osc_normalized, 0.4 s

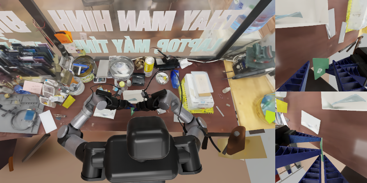R 276 20 156, 1 70 -71, 1 -71 -70, 7. L 301 42 151, 0 -71 -71, 0 -71 71, 52. Camera 58 11 1262, 31 -2 -95, -6 -100 0

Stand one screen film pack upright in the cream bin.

[0.030, -0.016, 0.002, -0.040, 0.046, -0.082, 1.00, -0.003, 0.115, 0.118, 0.041, -0.005, -0.002, -0.02]
